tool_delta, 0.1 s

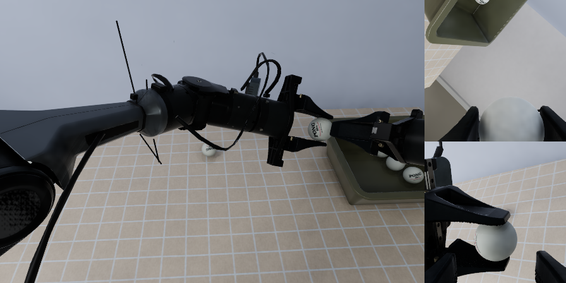R 206 277 288, -57 46 68, 79 52 31, 57. L 175 303 322, 94 34 6, 21 -72 66, 39. Camera 537, -1 71 70, 100 2 0

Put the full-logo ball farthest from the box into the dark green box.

R500500508501500499501 L500500500500500500495
